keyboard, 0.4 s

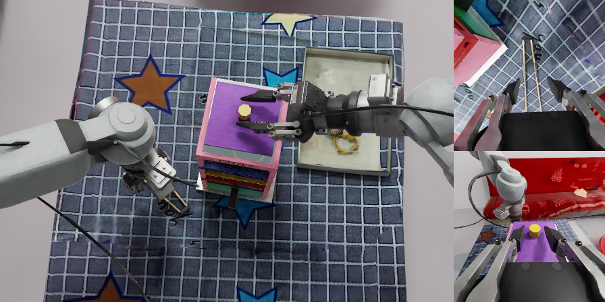R 29 815 293, -89 42 17, 18 0 98, 44. L -157 1085 240, -1 100 0, -73 -1 -69, 55. Camera 1155, 0 96 27, 100 0 0

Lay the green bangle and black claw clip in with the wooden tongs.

R> a1 r2 s1 L> a9 r18 w1
